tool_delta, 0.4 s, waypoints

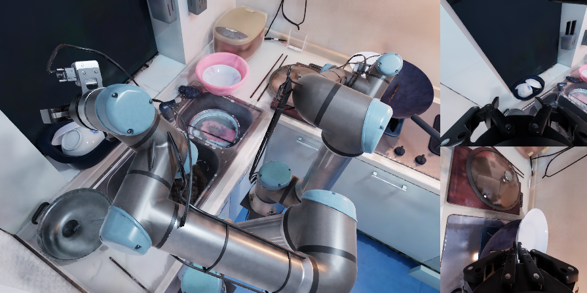R 635 868 932, 28 76 59, 32 -65 69, 6. L -328 502 439, -63 59 51, 77 36 53, 88. Camera 1315, 0 83 56, 100 0 0

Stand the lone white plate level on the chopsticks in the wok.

R416477560499501501494 L500500500
